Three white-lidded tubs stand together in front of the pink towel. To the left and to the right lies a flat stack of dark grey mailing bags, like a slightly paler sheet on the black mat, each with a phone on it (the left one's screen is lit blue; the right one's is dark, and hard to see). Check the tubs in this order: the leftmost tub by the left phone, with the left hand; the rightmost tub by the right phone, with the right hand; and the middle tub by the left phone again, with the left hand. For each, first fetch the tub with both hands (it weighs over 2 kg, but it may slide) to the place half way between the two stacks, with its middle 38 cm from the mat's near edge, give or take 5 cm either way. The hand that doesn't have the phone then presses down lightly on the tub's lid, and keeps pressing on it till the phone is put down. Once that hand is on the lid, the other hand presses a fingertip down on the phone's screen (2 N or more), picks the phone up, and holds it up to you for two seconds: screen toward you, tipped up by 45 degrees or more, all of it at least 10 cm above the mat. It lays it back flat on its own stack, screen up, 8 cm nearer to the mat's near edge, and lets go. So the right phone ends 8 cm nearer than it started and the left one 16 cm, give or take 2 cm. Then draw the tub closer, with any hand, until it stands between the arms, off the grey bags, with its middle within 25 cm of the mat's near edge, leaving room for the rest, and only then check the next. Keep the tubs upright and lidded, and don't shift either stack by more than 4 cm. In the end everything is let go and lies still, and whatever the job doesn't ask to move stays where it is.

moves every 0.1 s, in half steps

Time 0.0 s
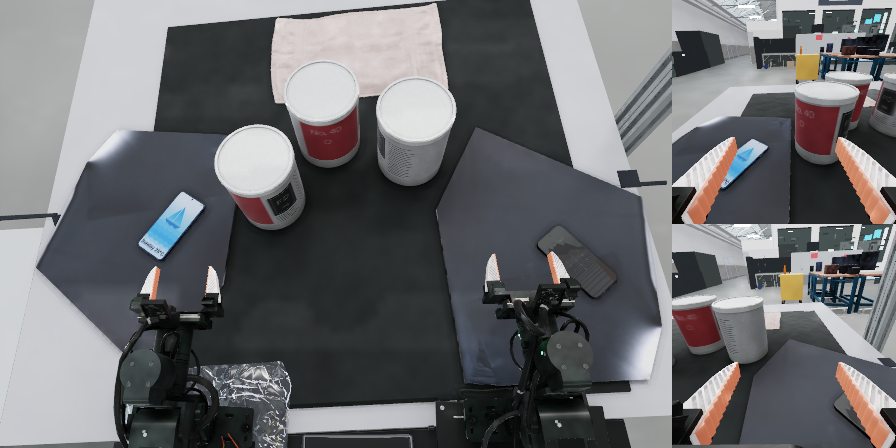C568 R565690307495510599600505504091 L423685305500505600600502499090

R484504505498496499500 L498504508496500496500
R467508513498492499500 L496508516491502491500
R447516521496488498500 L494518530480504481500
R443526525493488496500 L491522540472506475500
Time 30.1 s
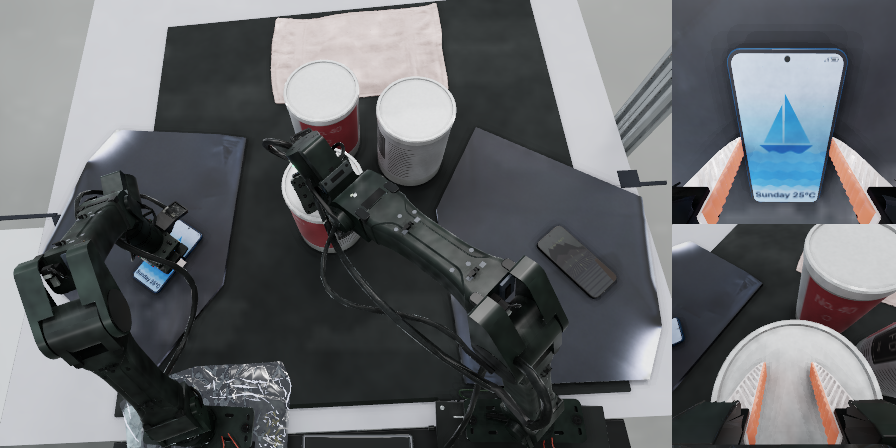C568 R478689349466574558588503548041 L393736329498600502582503444077

R515528496493502492500 L506520479490500497500
R516528495493502492500 L507518481492500498500
R513528496495502493500 L506518483492500498500
R513526497494502495500 L506516483493500496500
R515528496495502493500 L506516483493500496515
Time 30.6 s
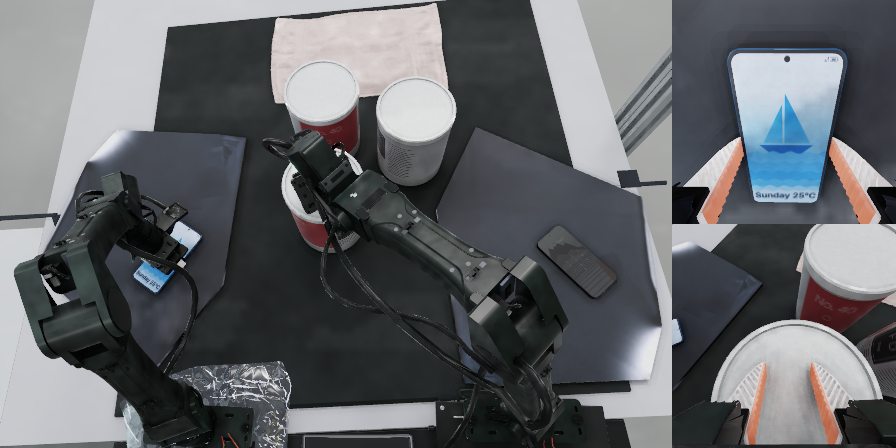C568 R478689349466574558588503548041 L393736329497600502582503444079

R515528496493502492500 L506516483493500496515
R514530494493502492500 L508516484493500496509
R513528496495502493500 L514518480491502496500
R514526498494502495500 L514518480491502496500
R515530496493504492500 L515518479491502496500
R513528496493502492500 L515508479491502496500
R513528496494502495500 L515498479491502496500
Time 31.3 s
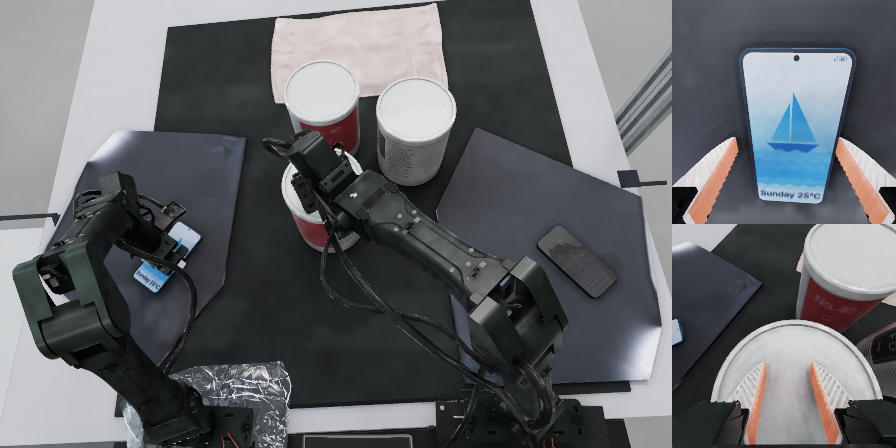C568 R478689349466574558588503548041 L392736329497600503583505444089

R512500504494502495522 L514482480491502496500
R509476504493502492522 L514466480491502496500
R491464531496502496533 L508446502
R471456562502502501523 L504424515506502501500
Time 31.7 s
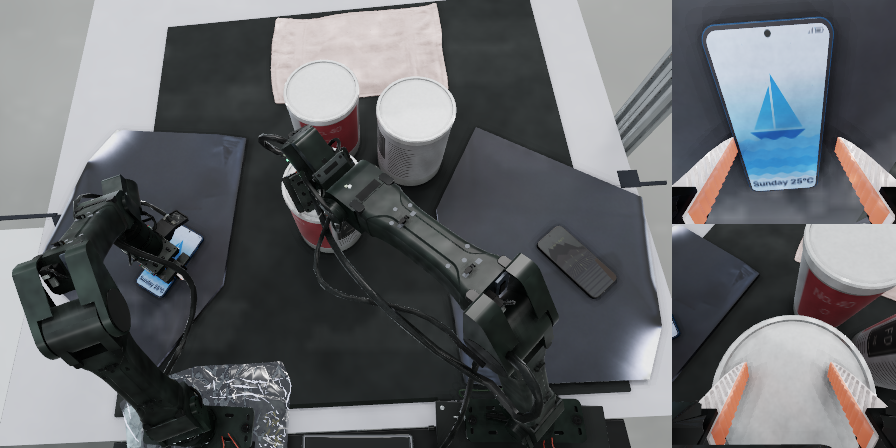C568 R478689350471579554588500547080 L394735322501600492583495444090

R458466589504502504515 L496410530513502504500
R457470604508500506505 L495402538518502504500
R461494595511500510500 L495410538520502505500
R471526566506496505500 L496422534518502504500
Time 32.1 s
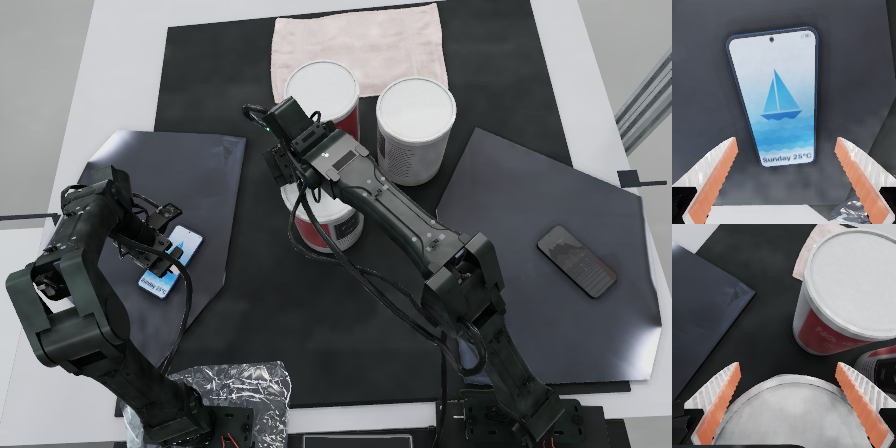C568 R471691364472578556589499545089 L394726323500600492583495444090

R484516541506496505500 L497434528516502504500
R487512530507496508500 L497442528516502504500
R492508516503496508500 L497448528516500504500
R498510508500496504500 L497452528516500504500
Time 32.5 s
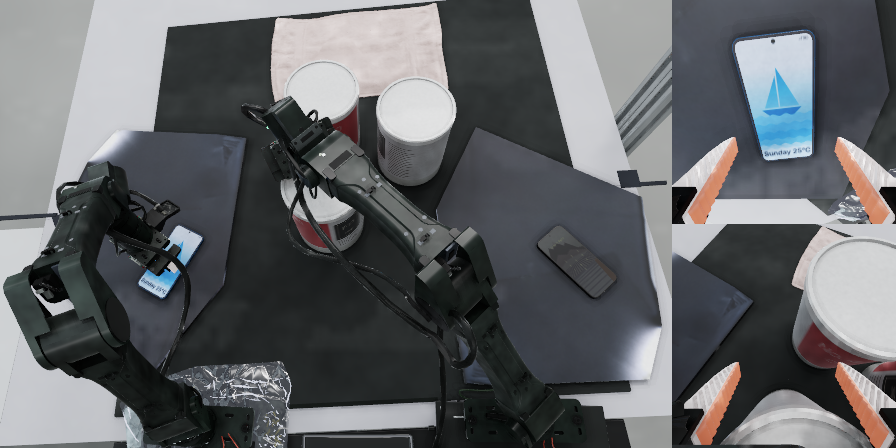C568 R469694368471575559589499545090 L394724323500600492582495444090

R501508503 L498454526514500503500
R502506501 L498454526514500503500
R503506499495496502500 L497456528516500504500
R503506499496496503500 L498456526516500504500
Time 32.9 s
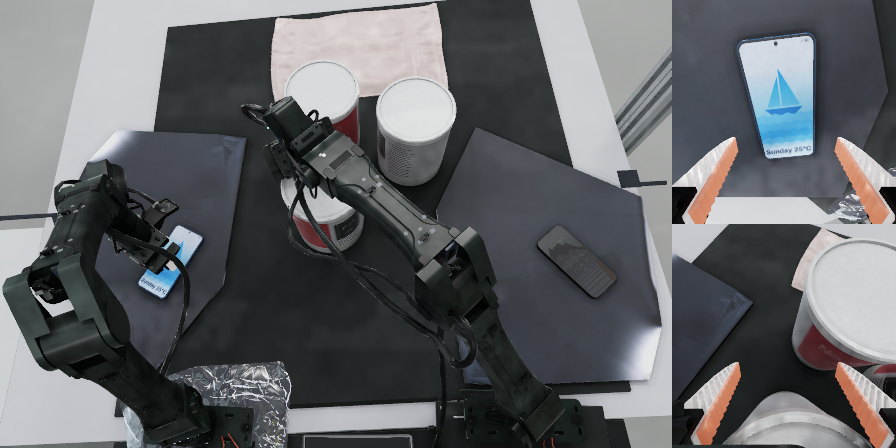C568 R469694369471574560589499545090 L394722324500600494582497443090

R501506498496496503500 L498464521512500504500
R503506499495496502500 L502478514508500502500
R502504496495496502500 L504494506
R502502496495496502500 L504500500
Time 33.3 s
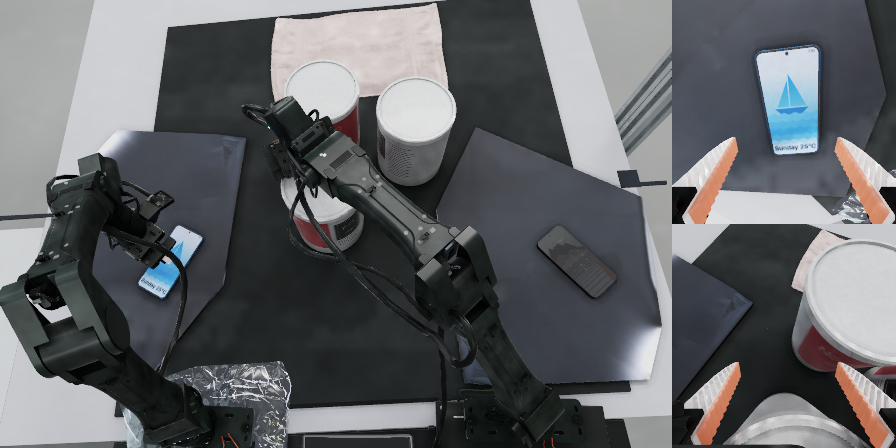C568 R469694369470574560589499546090 L393718327498600499582501443090

hold
R509522478485496495500
R517544457472496488500
R519550454471496486500
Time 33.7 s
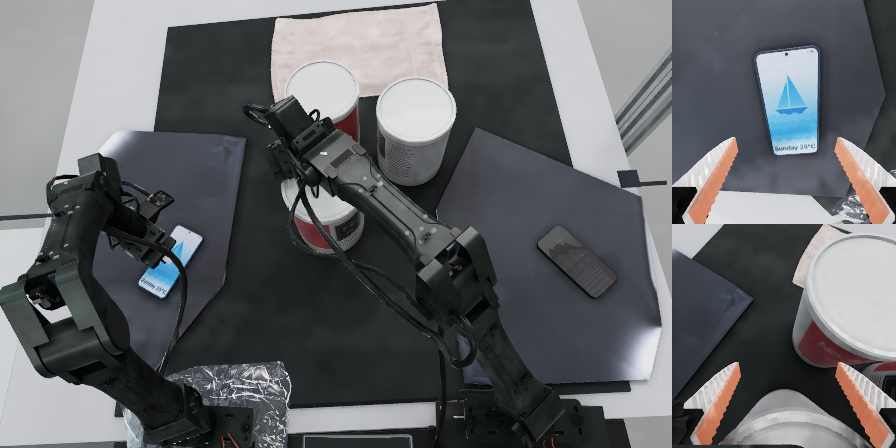C568 R470694368470576558589499546090 L393718327498600499582501443090

R524560443466496483500
R529572434462498479500
R536568424462498479500
R537560422464500482500
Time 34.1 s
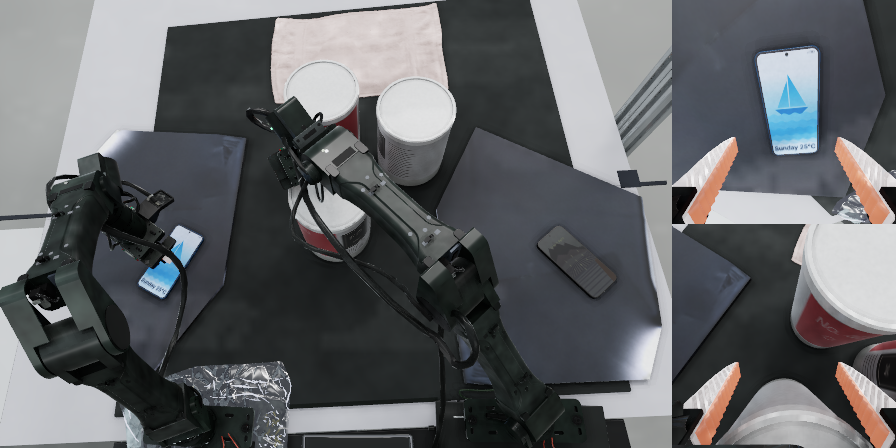C568 R474696362475583550589499546090 L393718327498600499583501444090

R542552411466500483500
R547550398466500483500
R547544387466500483500
R546542382468500484500
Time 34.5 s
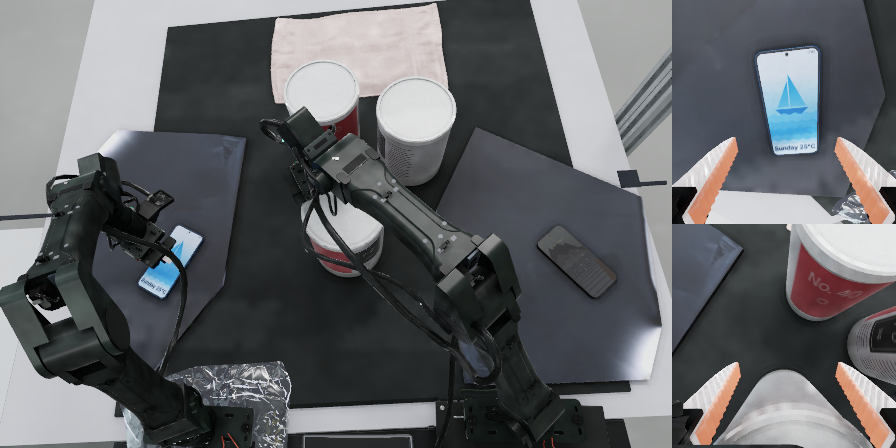C568 R482696352480588543590499544090 L393718327498600499583501444090

R528542404473498487500
R526538403475498487500
R528538395475498487500
R522528408477498488500
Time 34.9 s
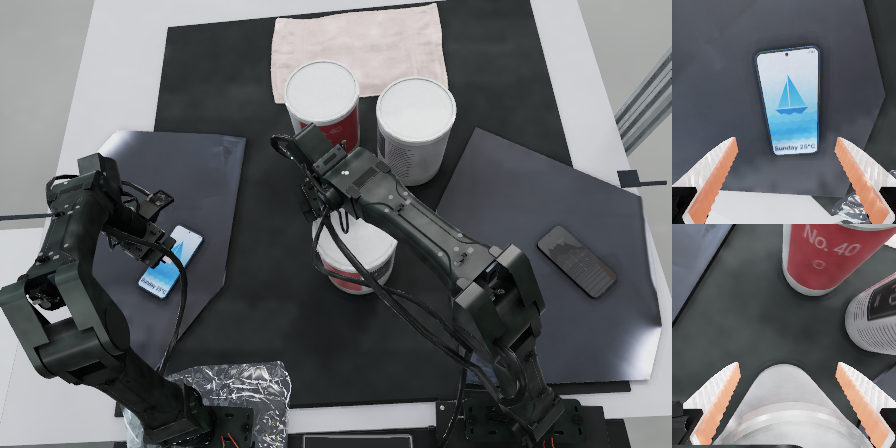C568 R487697342484591538591499542090 L393718327498600499583501444090

R523528400477496488500
R526532394480496490500
R519528409483496494500
R523530400483496494500
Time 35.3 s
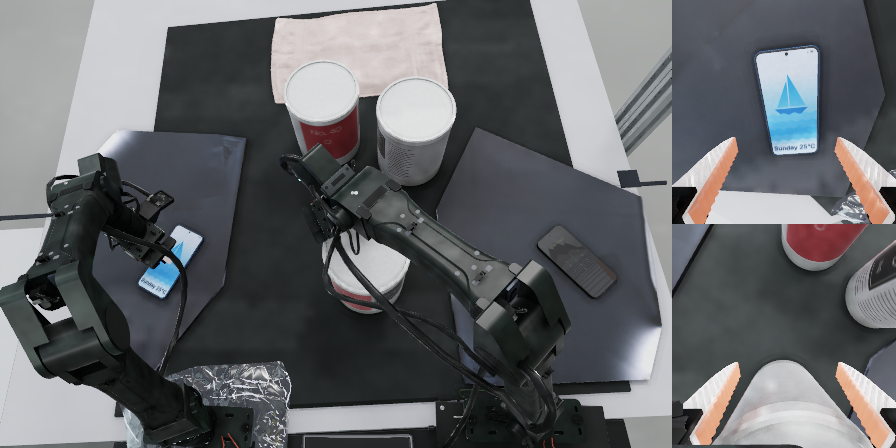C568 R491697333486592535591498542091 L393718327498600499583501444090

R527530397483494494500
R535524386485496495500
R540526375484496492500
R539528377486496493500
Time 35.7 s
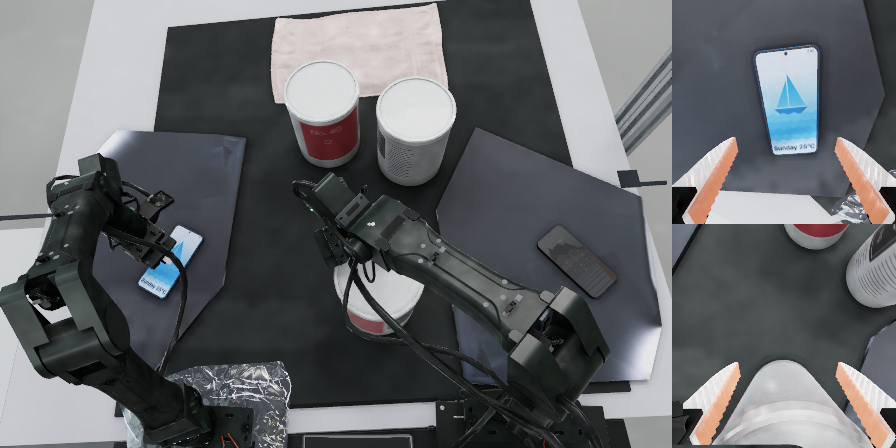C568 R497697321485592535590498543091 L393718326499600499583500444090

R539530381486496493500
R540530384487496496500
R542530385487496496500
R531530411486498493500
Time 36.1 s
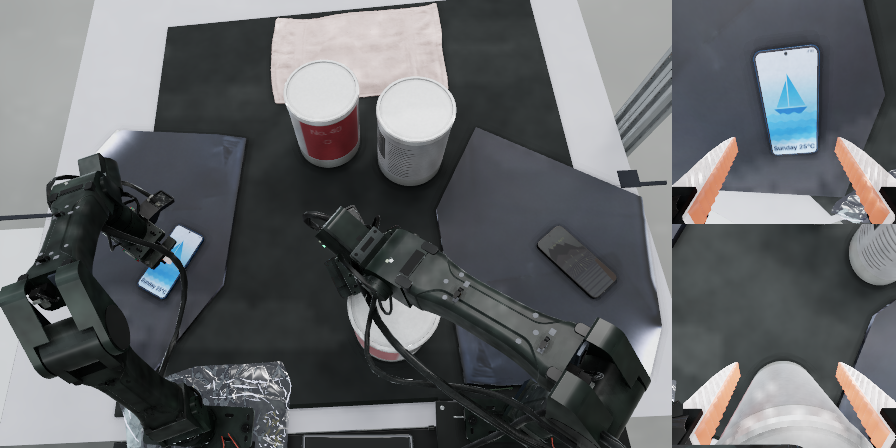C568 R501698310486593535590498544091 L393718326499600499583500444090

R535528394485496495500
R542516389487498496500
R539520386481494493500
R532508404487496498500
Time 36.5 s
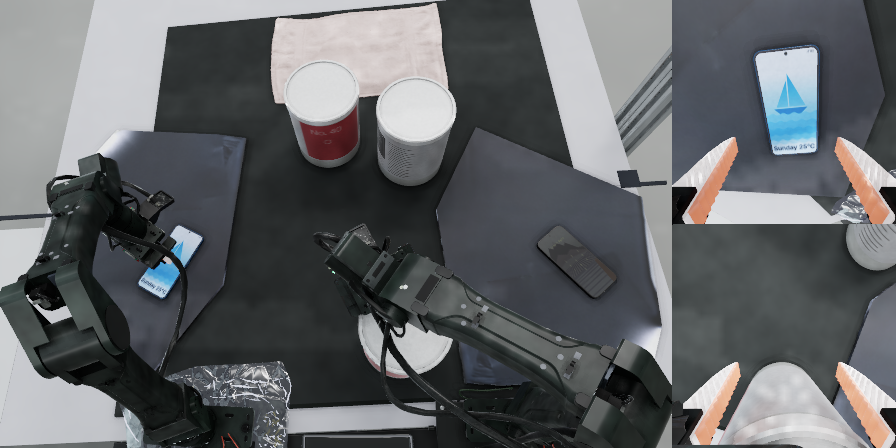C568 R506699300487593535590496544091 L393718326499600499583500444090

R523516422484496496500
R513510451491500500500
R513508451493500501500
R513508448491498500500
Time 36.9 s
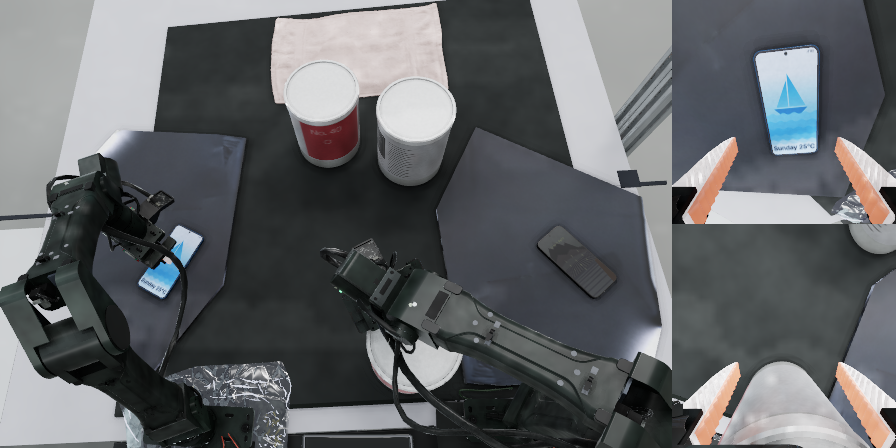C568 R508699296488593534590496543091 L393718326499600499583500444090

R512510450491496500500
R512512450489496499500
R512510450489496499500
R513510451489496499500
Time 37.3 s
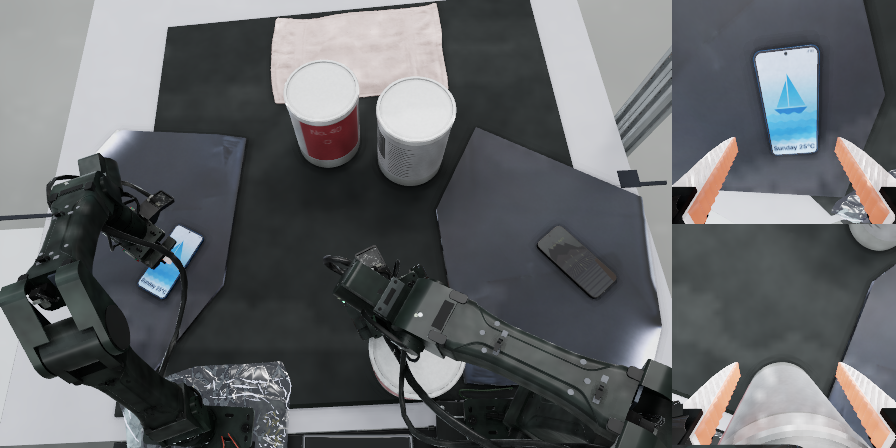C568 R509699294487593535590496543091 L393718326499600499583500444090

R512510454489496499500
R510510458489496499500
R507512463487496498500
R506512465487496498500
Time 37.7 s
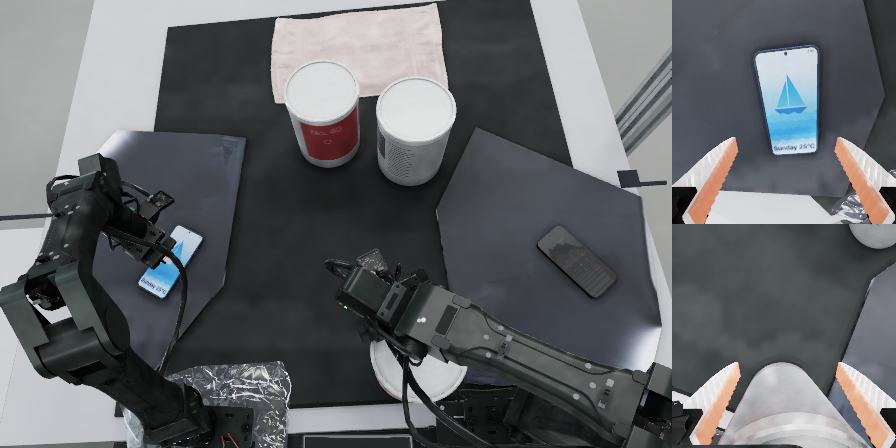C568 R510699292487593535590496543091 L393718326499600499583500444090

R500500500500500500500
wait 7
R511500519496504507500 L522500509504502496500
R521498538493510514500 L546500516509502491500
R540498572486516529500 L588498530517504484500
R553490600487520538500 L615494542525504477500
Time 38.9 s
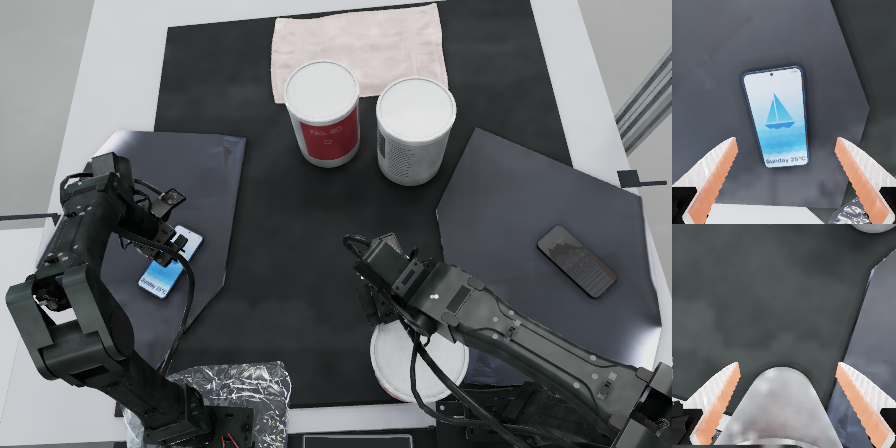C568 R515701300483594530594507532091 L402718329502600504581501441090

R557484614487520547500 L633492547528504471500
R549482612487516554500 L638494547527502469500
R547490611486514555500 L639494545526500466500
R545486616488514559500 L640496543526500466500
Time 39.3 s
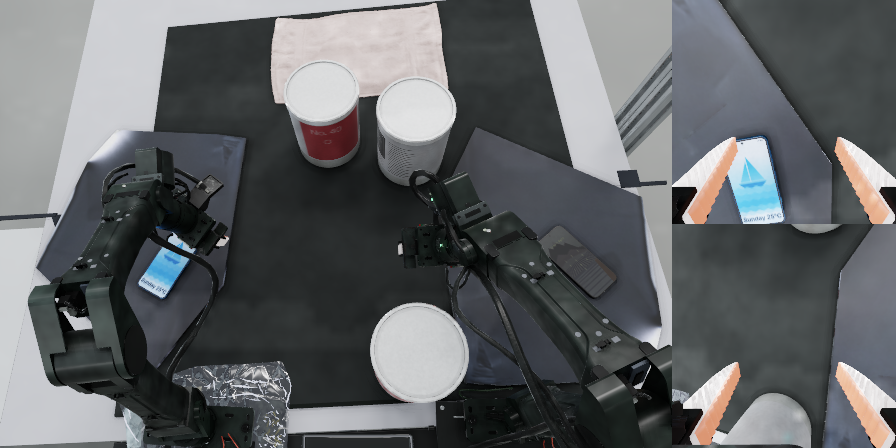C568 R530706318468592524595531508091 L424717338516596522577502437090

R545476625496514561500 L639494540523500467500
R548472632501514561500 L640494539521500466500
R554476630502514559500 L638494538521500466500
R555480631503516557500 L634496536519500467500
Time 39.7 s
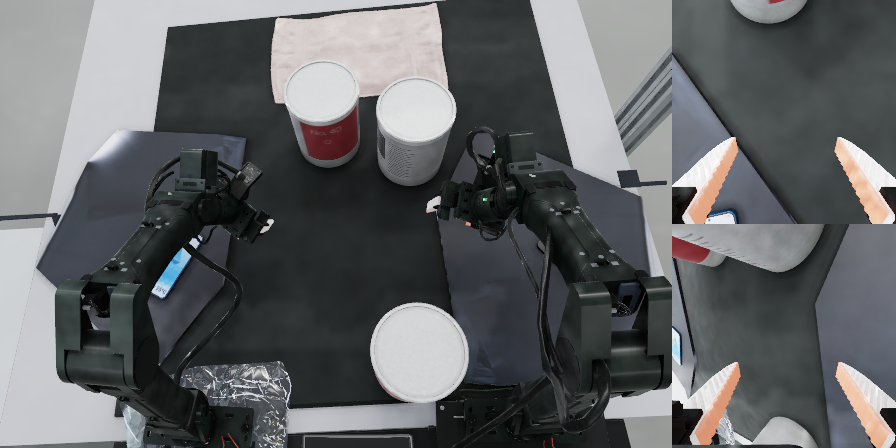C568 R542710337447582521582556488091 L447716347532587538575502434090

R557480636504516554500 L633498533518500469500
R558482639506516550500 L632504535515500470500
R556480642505518547500 L630518531513500470500
R552480642502520546500 L625530531510502471500
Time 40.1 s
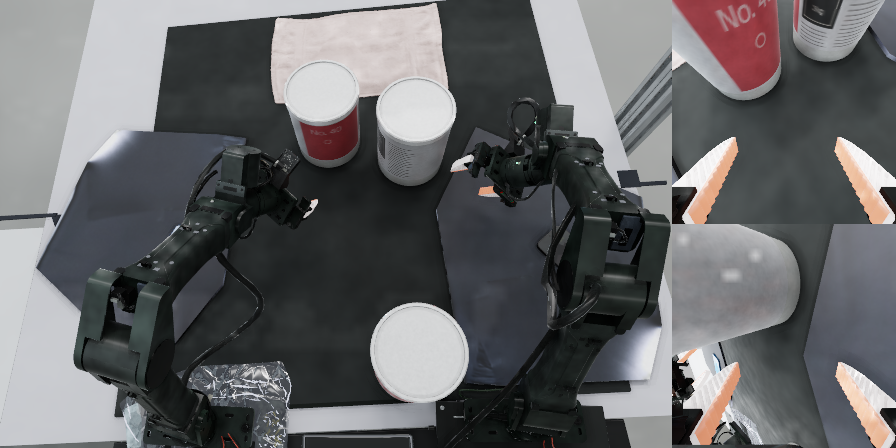C568 R554716358432569526564572475091 L471711355547571552572503431090

R538476642500520545500 L623534530509502473500
R526472640499522542500 L623534535511502474500
R502468631500520540500 L615528538512500477500
R483464619496520538500 L607518545513500479500
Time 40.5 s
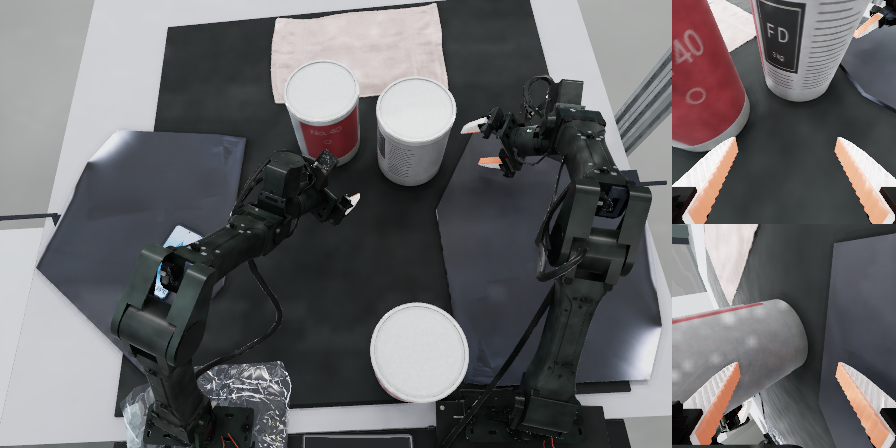C568 R558719379424556532545582465091 L492714359559558556569500427090

R464464594496518534500 L593506551513498482500
R453464580496516530500 L582502550515496483500
R443462556496510525500 L565506544512496486500
R439464546496506521500 L553510538509496491500
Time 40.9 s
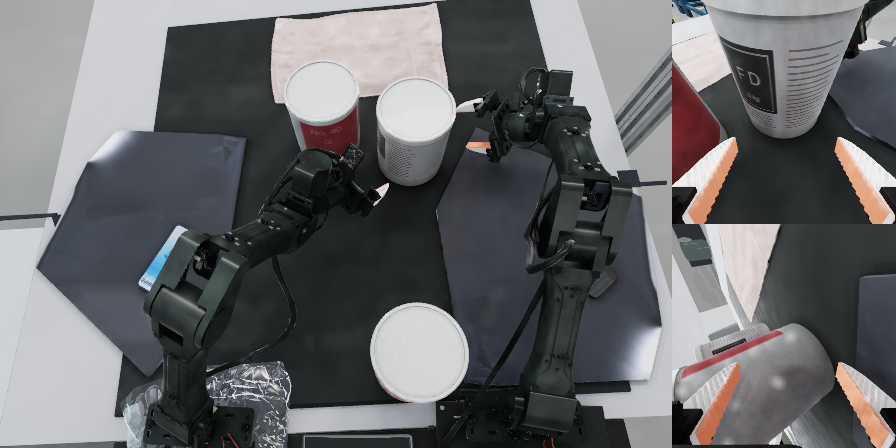C568 R553719389420548537531585457091 L505713364566547559567499426090

R454464533499504515500 L536510531505496494500
R469466527504504511500 L526506529504496496500
R482464522506502505500 L516506526504496497500
R484470514504500504500 L509508522504496497500
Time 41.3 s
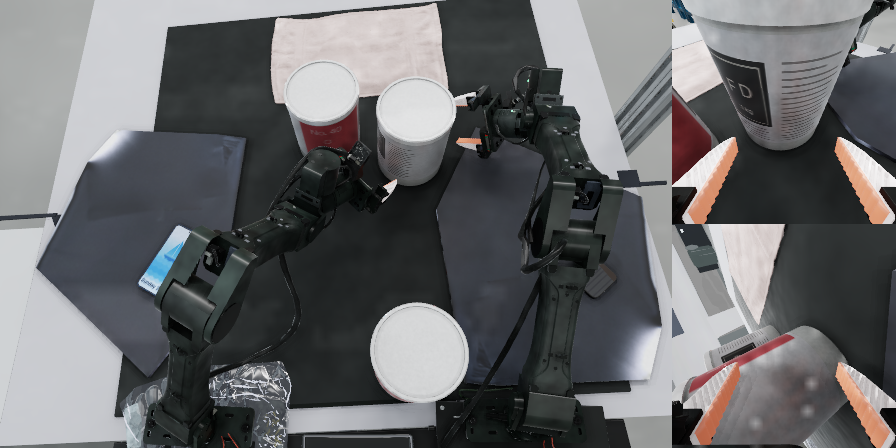C568 R550719392420545539526585454091 L509713365567544560567499426090

R486472511505498503500 L506508519
R486472511508496502500 L505512516
R486472511511496501500 L505514516
R486472511511496501500 L505514516
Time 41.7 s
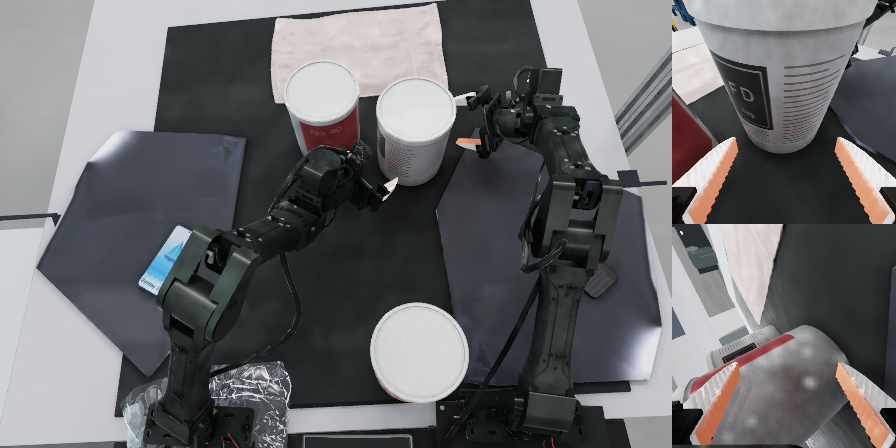C568 R550718392419545539525585453091 L509713366567543560567499426090

R486472511509496500500 L503512513
R490474511509496500500 L503502508
R496480507506498501500 L504496506
R502494501 L503496504
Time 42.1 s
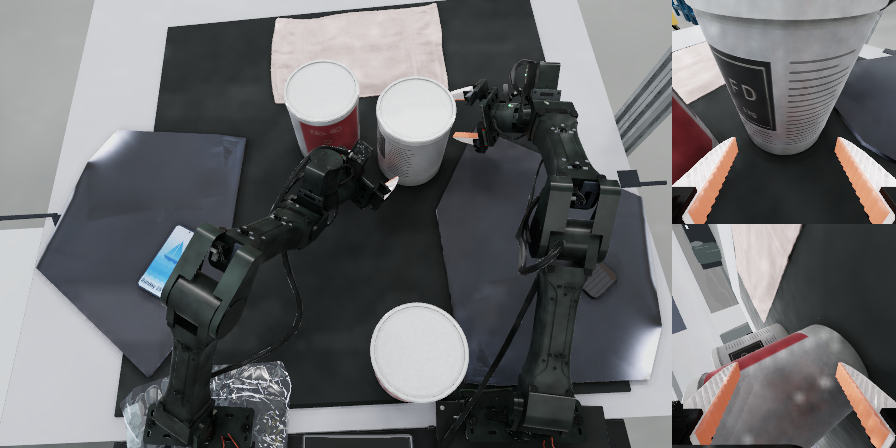C568 R548715394419543539525587457091 L510714368566543561568499427090

hold
hold
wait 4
R486506502 L518504518
R469512504501502498500 L534510535
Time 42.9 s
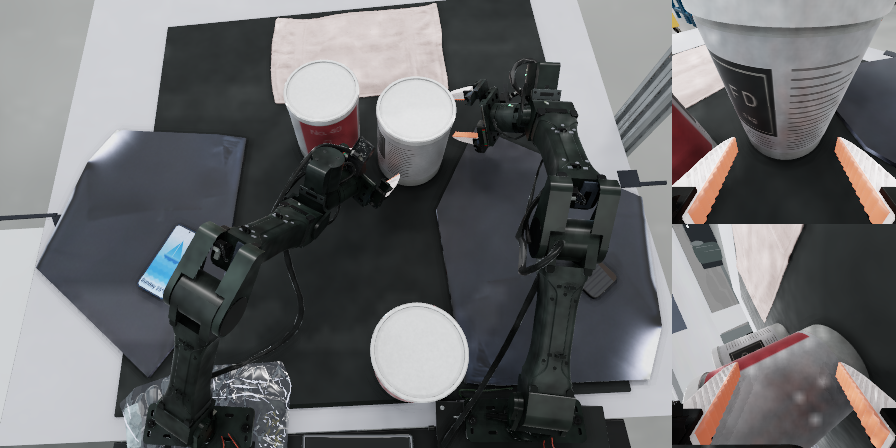C568 R548715394418543539525587458091 L510714369566542562568499427090

R461512498 L534512530
R459518484492502498500 L522512518
R450508470487496503500 L522490509503502499500
R444490465490490506500 L530470508507504495500
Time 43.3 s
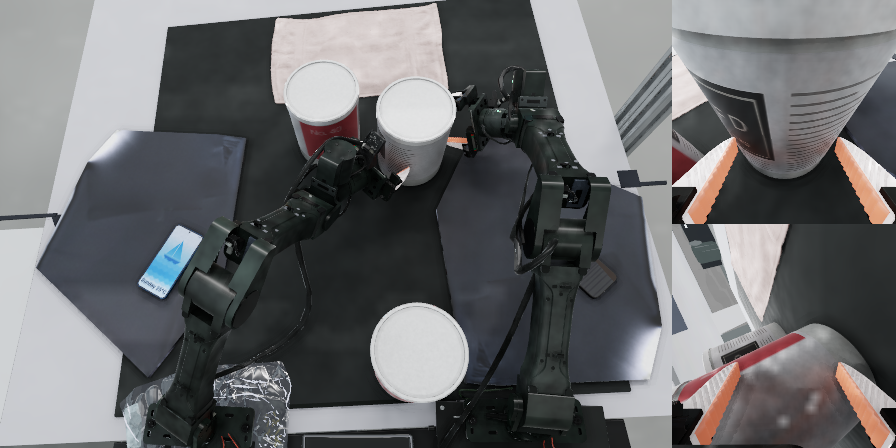C568 R543719393418542538524586455091 L516715373567542562568500427090

R425482453489482513500 L535456502511506492500
R404478441487476516500 L543444499515510487500
R397476437490472515500 L538446495515510487500
R389476431491470518500 L532446489514510489500
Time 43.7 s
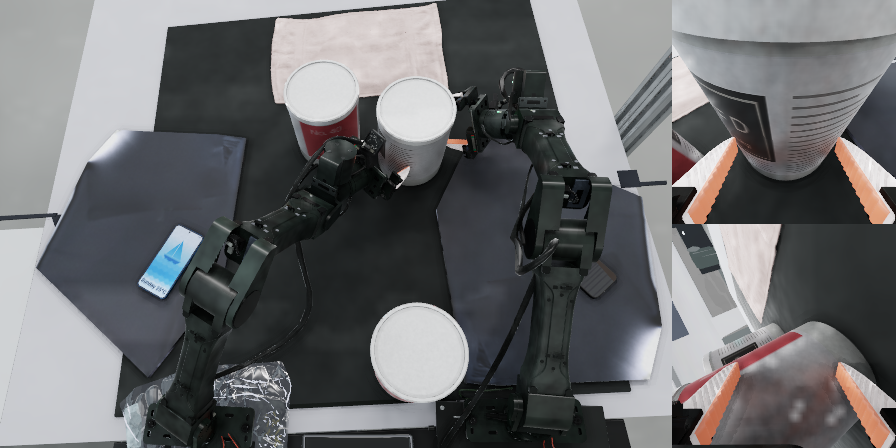C568 R543719393419544539523585452091 L516715374567541562568500427090

R376476418492468521500 L521448479514510489500
R361476406494464521500 L513448470513510491500
R344476391491460522500 L500448460511510492500
R327476377493454523500 L487448451508510493500
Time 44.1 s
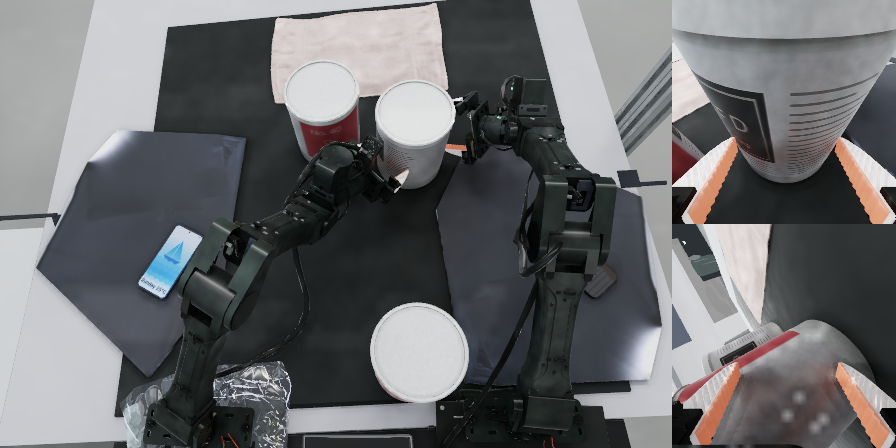C568 R543719390420545541521584449091 L515715372568538563568501427090

R315476369494452521500 L472448444507510495500
R309474364496452522500 L463448439509510496500
R305474358496452521500 L458448436510510494500
R307472354496452521500 L456448436510510494500
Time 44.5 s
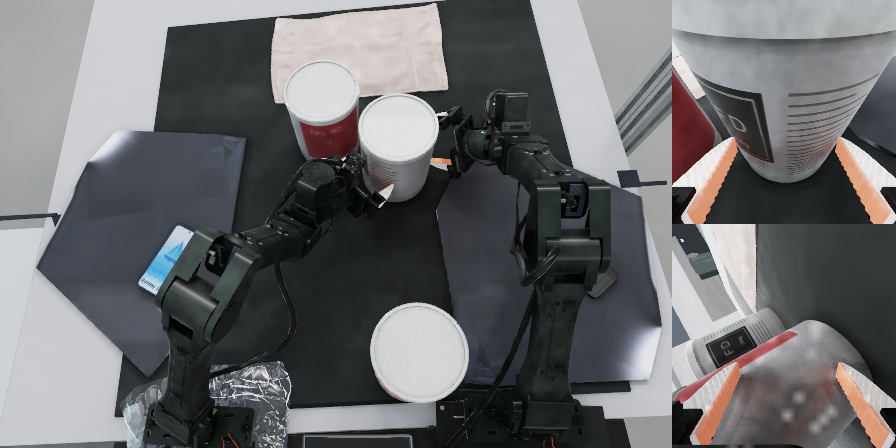C568 R533720381420545540521583449091 L505715363567539563569500427091

R311470350497450519500 L456448436510512494500
R313472346497450519500 L456448436510512494500
R316470345497450519500 L456448436512512495500
R319470342497448519500 L456448436512512495500
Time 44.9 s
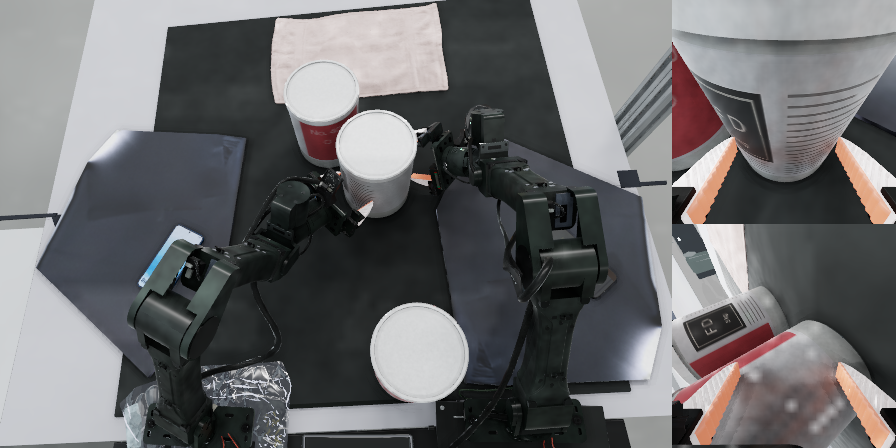C568 R524720373420546540522583448091 L496715355566540564569500428091

R323468340498448517500 L458448436512514495500
R327468340500448518500 L458448436513514493500
R331468337500448518500 L458448436514514494500
R332466335500446518500 L458450436514514494500
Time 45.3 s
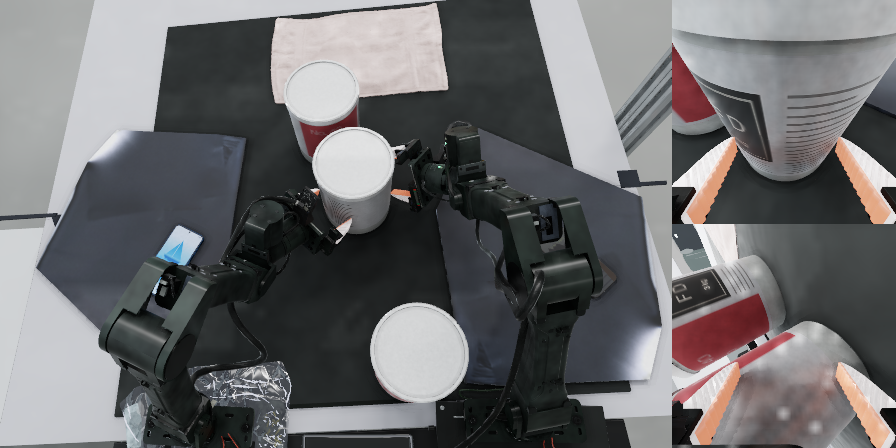C568 R511720363420546539523583448091 L484715344565541564570499429091

R343464341500446518500 L466450443514516494500
R352464345501446516500 L474450449514516494500
R366464357503448517500 L488450461516516495500
R376462364503448517500 L496450467516516495500
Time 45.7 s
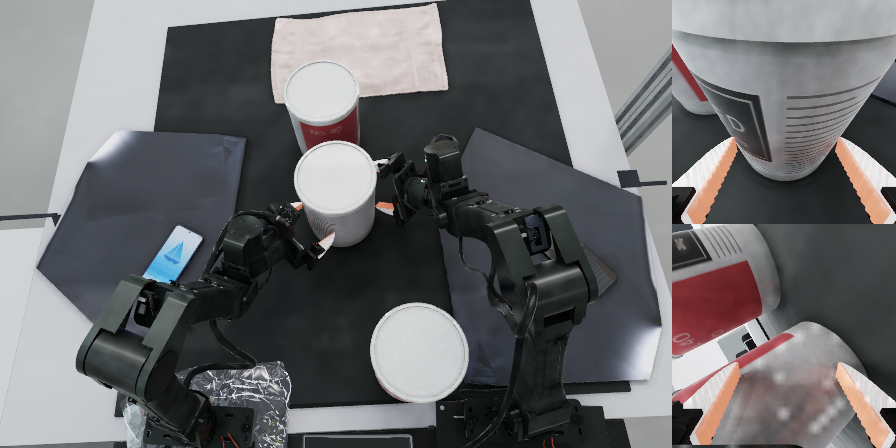C568 R504721356421547539523582448090 L476715338565541564570499429091

R386462374502446519500 L509450478516516495500
R393462379502446519500 L515450483516516495500
R397462384502446519500 L520450487517516493500
R397462384503444517500 L520450487517516493500
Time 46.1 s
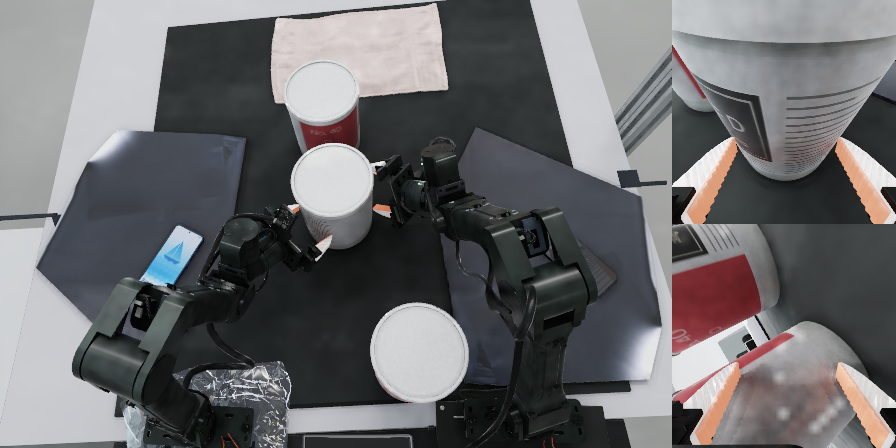C568 R503721355421547540523582448090 L475715337565541564570499429091

R397462384503444517500 L520450487516516495500
R399462385504444518500 L520450487514516494500
R399462385504444518500 L520450487517516493500
R399462385503444517500 L520448487517516493500
R428464424507456513500 L508462488511514496500
R459464462514468507500 L495476488505510498500
R486464497519480503500 L484488487502508501500
R513464536521492497500 L478500487496504503500
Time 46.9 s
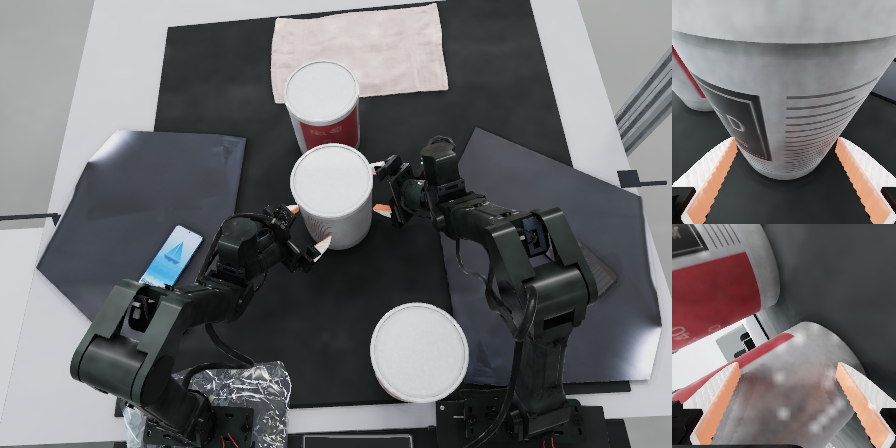C568 R503720356420547538525583450090 L474715336566542562569499428091

R526464529521488495500 L474488480496500504500
R540472513518486491500 L475470474496496504500
R570486495513480482500 L475440465497492505500
R583476490518472478500 L471432456494486508500
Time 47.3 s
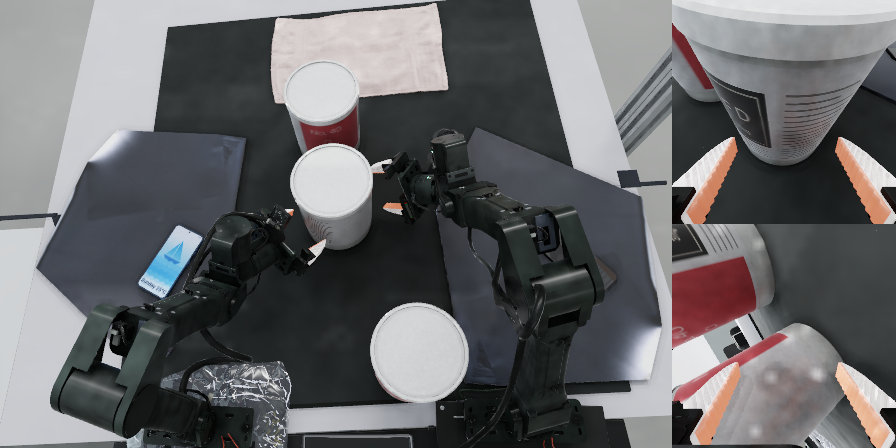C568 R509721354421553530534579449090 L471711333563549561571496430091

R588456495530466477493 L473428455494482508494
R586442498538462477493 L477428462494480508494
R583440495541458476490 L484426470492478507488
R587448492544458475493 L488412483494476508489
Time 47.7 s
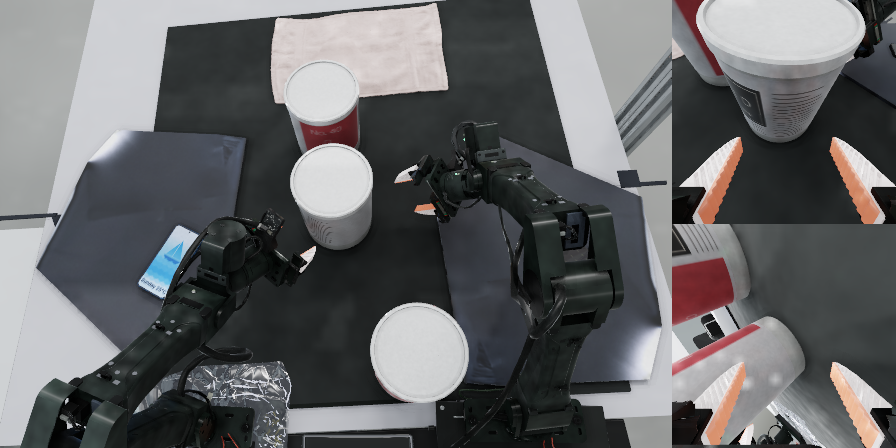C568 R524719350424562517551574456079 L469702325554559560577495436078

R591458488543456472490 L499398497495472506488
R598466484542454470493 L504394506494470508489
R606474481542450465489 L513400522491466509488
R614486477542448461492 L517406538490464511488
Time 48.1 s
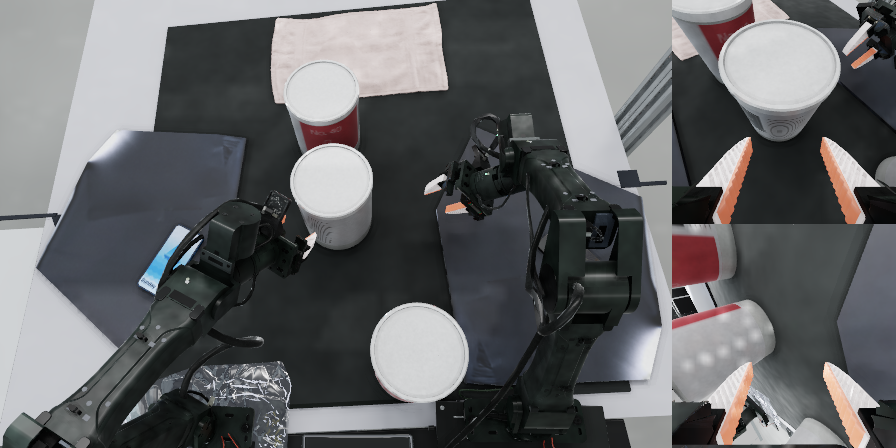C568 R537716345427568508564571471066 L472689324545566560583495444063

R625498469540444455487 L523428556488464510488
R636506461536442451491 L522450567486462511488
R645510456534438445487 L526474573485464513488
R652510451533436443490 L528486579486464511492
